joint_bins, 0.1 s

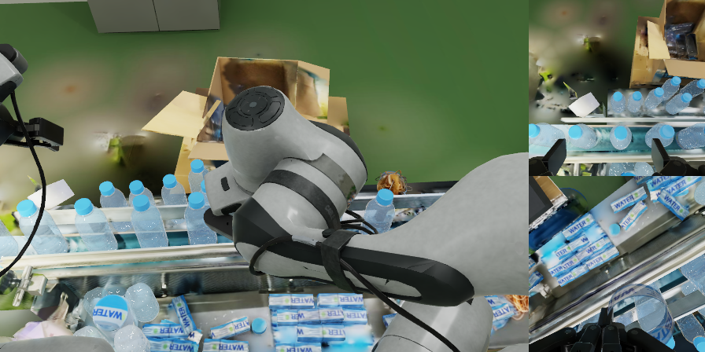R joints 48 -44 -12 -165 -20 122 -97, 270 -87 325, 12 -8 -99, 54 84 0, 2. L joints 3 -64 6 -160 4 124 6, 347 303 490, 47 2 -88, 0 -100 -2, 90. Camera -127 -49 1002, 61 -3 -79, -5 -100 0

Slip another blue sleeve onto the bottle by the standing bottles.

115 132 126 129 127 130 139 0 128 128 128 128 128 128 128 255
